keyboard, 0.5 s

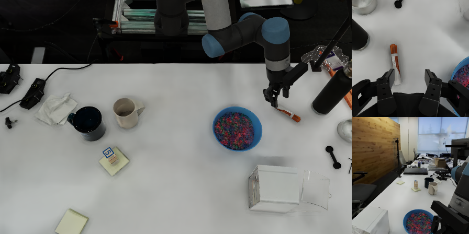R 367 943 553, 28 91 -30, -75 1 -66, 52. Camera 1060, 0 89 45, 100 0 0

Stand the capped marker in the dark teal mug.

> d17 w15 k1 q3 x1
